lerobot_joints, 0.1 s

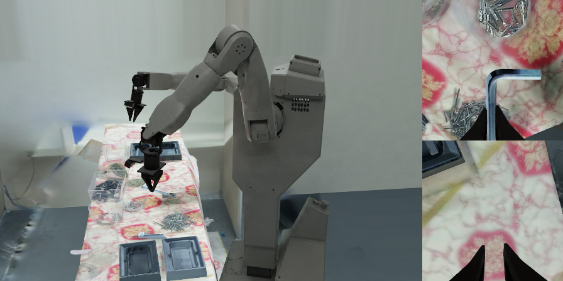R joints -93 -45 86 80 -9 -36 79, 720 -194 129, 19 18 -97, 98 -3 18, 18. L joints -7 155 -36 -118 118 32 28, 366 529 106, 6 -5 -100, -16 -99 4, 8. Torso joints -518. Base. Head 22 56. Camera -176 2013 866, 20 -92 -34, -98 -21 0
{"right_j1.pos": -93.3, "right_j2.pos": -44.7, "right_j3.pos": 86.4, "right_j4.pos": 80.4, "right_j5.pos": -9.1, "right_j6.pos": -36.2, "right_j7.pos": 79.4, "right_grip.pos": 20, "left_j1.pos": -7.0, "left_j2.pos": 155.0, "left_j3.pos": -36.0, "left_j4.pos": -118.0, "left_j5.pos": 117.8, "left_j6.pos": 32.2, "left_j7.pos": 28.0, "left_grip.pos": 9, "t1.pos": -518.1, "forward.pos": 0.0, "left.pos": 0.0, "turn_left.pos": 0.0, "pan.pos": 21.8, "tilt.pos": 56.3}

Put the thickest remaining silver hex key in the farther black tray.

{"right_j1.pos": -93.3, "right_j2.pos": -44.7, "right_j3.pos": 86.4, "right_j4.pos": 76.0, "right_j5.pos": -9.7, "right_j6.pos": -35.3, "right_j7.pos": 81.1, "right_grip.pos": 20, "left_j1.pos": -6.8, "left_j2.pos": 155.0, "left_j3.pos": -33.0, "left_j4.pos": -119.9, "left_j5.pos": 118.2, "left_j6.pos": 32.5, "left_j7.pos": 26.6, "left_grip.pos": 3, "t1.pos": -518.1, "forward.pos": 0.0, "left.pos": 0.0, "turn_left.pos": 0.0, "pan.pos": 21.8, "tilt.pos": 56.4}
